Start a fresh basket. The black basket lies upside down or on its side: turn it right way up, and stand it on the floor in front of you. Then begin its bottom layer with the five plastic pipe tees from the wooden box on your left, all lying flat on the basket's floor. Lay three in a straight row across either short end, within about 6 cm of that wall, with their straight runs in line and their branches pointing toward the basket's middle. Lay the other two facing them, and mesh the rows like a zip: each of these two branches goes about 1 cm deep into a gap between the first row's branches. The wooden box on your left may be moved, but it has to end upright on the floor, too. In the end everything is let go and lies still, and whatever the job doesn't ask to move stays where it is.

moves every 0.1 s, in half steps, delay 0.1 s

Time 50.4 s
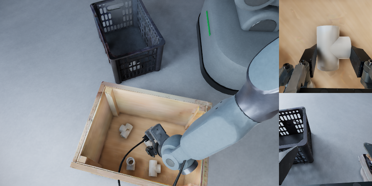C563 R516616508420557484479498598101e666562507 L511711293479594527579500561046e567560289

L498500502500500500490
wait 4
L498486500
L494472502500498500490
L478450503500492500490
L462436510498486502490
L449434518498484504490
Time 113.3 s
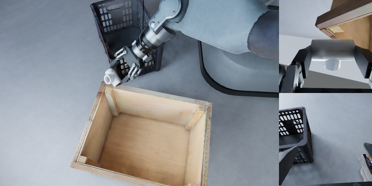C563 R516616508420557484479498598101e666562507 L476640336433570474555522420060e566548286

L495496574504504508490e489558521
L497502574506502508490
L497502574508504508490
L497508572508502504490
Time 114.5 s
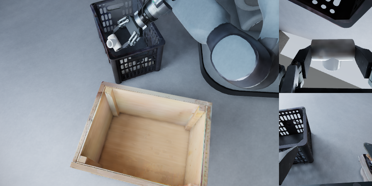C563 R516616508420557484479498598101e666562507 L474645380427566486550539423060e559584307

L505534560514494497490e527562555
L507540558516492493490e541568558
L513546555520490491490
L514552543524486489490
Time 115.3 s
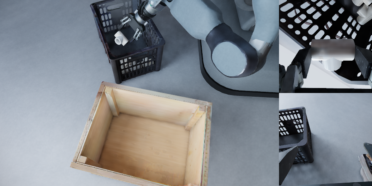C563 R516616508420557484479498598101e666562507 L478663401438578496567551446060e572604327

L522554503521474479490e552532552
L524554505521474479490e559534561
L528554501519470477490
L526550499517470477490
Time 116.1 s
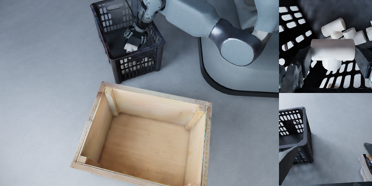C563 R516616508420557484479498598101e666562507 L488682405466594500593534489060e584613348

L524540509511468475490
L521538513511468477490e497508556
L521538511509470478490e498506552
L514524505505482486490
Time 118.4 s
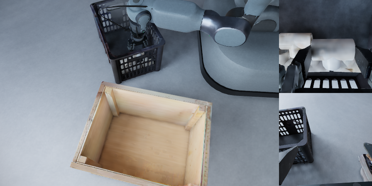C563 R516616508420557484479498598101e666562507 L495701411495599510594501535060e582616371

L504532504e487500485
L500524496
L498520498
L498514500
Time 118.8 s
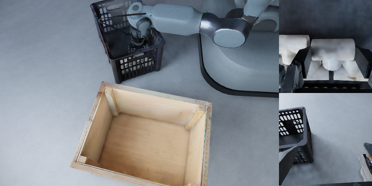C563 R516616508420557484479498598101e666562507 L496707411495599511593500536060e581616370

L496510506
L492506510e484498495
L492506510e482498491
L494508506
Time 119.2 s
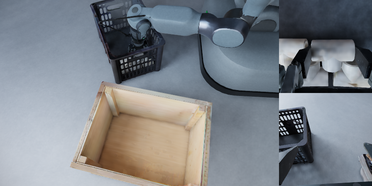C563 R516616508420557484479498598101e666562507 L496710413496599511593500536060e580616370

L494510508
L494510506
L496504502
hold
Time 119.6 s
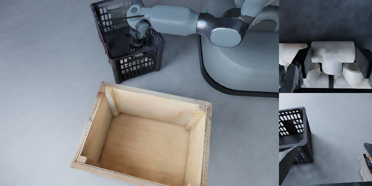C563 R516616508420557484479498598101e666562507 L495711414496599511593500536060e579616370

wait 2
L500500496
L502500492
L502500492498500500514
L504500496498500500509
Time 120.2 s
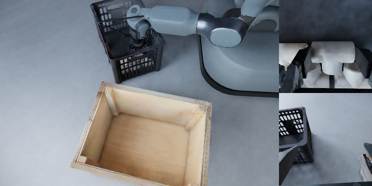C563 R516616508420557484479498598101e666562507 L495711413495599511594500535061e579616370

L504500500500500500506
hold
Le496500490
Le496500490
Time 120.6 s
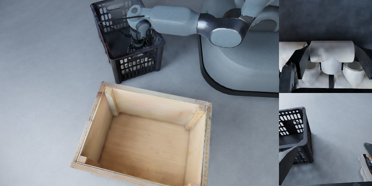C563 R516616508420557484479498598101e666562507 L496711413496599511594500535068e579616370

hold
L496498500
hold
hold
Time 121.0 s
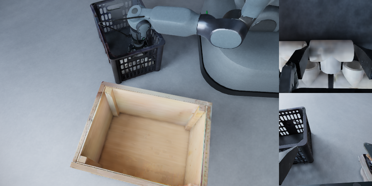C563 R516616508420557484479498598101e666562507 L496711413496599510594501535068e579616369

hold
hold
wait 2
L502488500
L502476500
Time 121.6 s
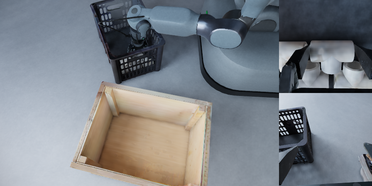C563 R516616508420557484479498598101e666562507 L495711413495599511593500535068e579616368

L496456498504506500500
L494444496508512502500
L478446491514520505500
L470454495520526509500
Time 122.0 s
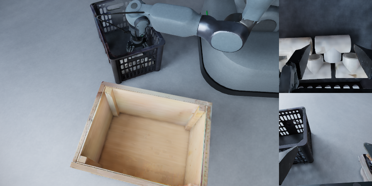C563 R516616508420557484479498598101e666562507 L494702413496599515596499530068e578615363

L465462488518526509500
L465462490518526509500e475488433
L470444501515520515500e485486431
L472428501509512522500
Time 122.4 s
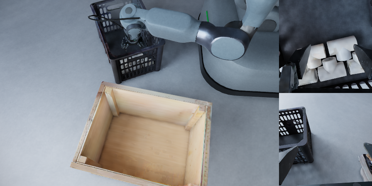C563 R516616508420557484479498598101e666562507 L488694412493595530599503512068e576614354

L497412514507498522513
L512410501501484522513
L515410481505482522522e573494467
L512410467511486520515e572490463
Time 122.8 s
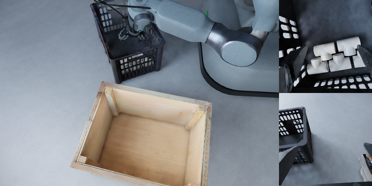C563 R516616508420557484479498598101e666562507 L487677412478592532597517516081e583613347

L506414454509480516514
L506410466509476514507
L505426482504478508500
L502442492498478504500e520508533
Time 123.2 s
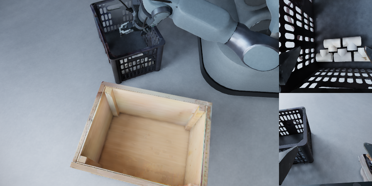C563 R516616508420557484479498598101e666562507 L488661405464587533591526531097e595611343

L502470502500488500500e510508534
L505488512
hold
L504502500
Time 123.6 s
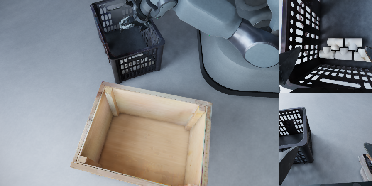C563 R516616508420557484479498598101e666562507 L488655404461587530589527538097e597612346

hold
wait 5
L496518498502506500500
L494534498504512502500
L490554496504514498495
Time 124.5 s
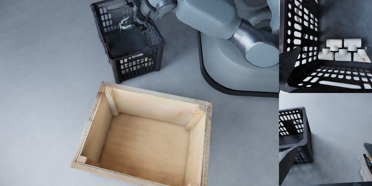C563 R516616508420557484479498598101e666562507 L488657405462586533590526535097e597612346

L490562500504514494494
L482566505502510492485
L480568511500508490487
L483566523497508488480
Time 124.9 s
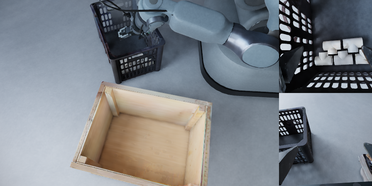C563 R516616508420557484479498598101e666562507 L486669406469587538594522527087e593613347

L483564527495508486486
L483562529493508484486e428500505
L483562527491508484492e422498504
L487566515493506484495
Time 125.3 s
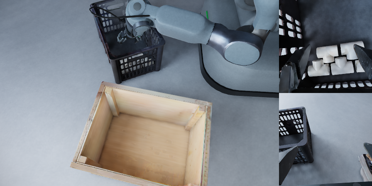C563 R516616508420557484479498598101e666562507 L483681411480591537597513521067e582614350

L490570506497506486500
L498570504493496486500
L502570506489488486500e467498522
L502542510494492492500e476498507
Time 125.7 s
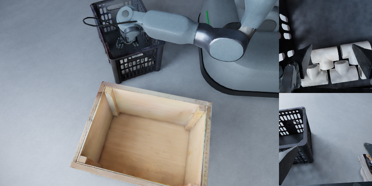C563 R516616508420557484479498598101e666562507 L482695413489594533598504521064e573613353

L502536506490490494500
L502538506488484495500
L507540516490486492500
L504524506494492496500
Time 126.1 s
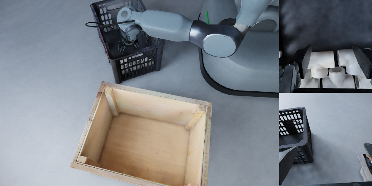C563 R516616508420557484479498598101e666562507 L483703415491596526595501530064e570614358

L498518500494494498500
L498520498494494500500
L500520502
L502518500496498498500
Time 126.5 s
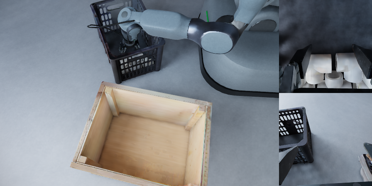C563 R516616508420557484479498598101e666562507 L484707416491597522594501534064e569614361

L502518500496496498500
L498508500
L498508498
L498512496
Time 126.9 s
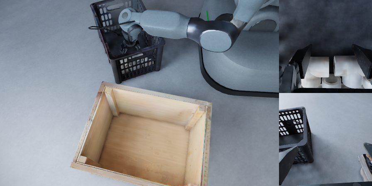C563 R516616508420557484479498598101e666562507 L484710416492598520594500535064e569614363

L498514498
L498506500
hold
L496498498
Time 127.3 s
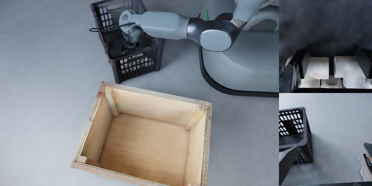C563 R516616508420557484479498598101e666562507 L485712416492598520593500536064e569614364

L496498498
L496498498
L496498500
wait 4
L502500494
L503500488
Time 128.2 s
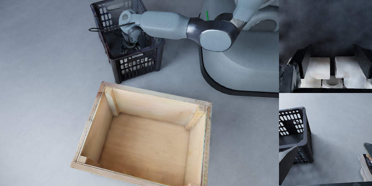C563 R516616508420557484479498598101e666562507 L484712416492598520593501536064e569614363

L505502488
L510504490
L510502492
L508502492
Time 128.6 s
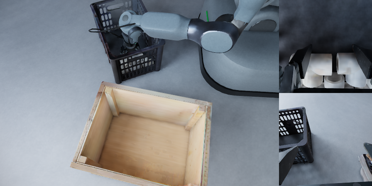C563 R516616508420557484479498598101e666562507 L484711414491598520593501536064e570614362

L506504498
L506504500
L506504500
L506502500
L504502500
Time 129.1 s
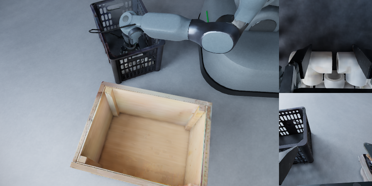C563 R516616508420557484479498598101e666562507 L485711414491598520593501536064e570614362

hold
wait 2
L500486498
L500472498
L492448496504506502500
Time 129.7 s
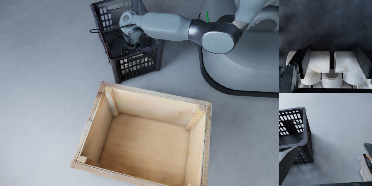C563 R516616508420557484479498598101e666562507 L485710413492598520593500536064e570614361

L488432499510514506500
L476432499517522511500
L474440503523526513500
L480424505517518517505
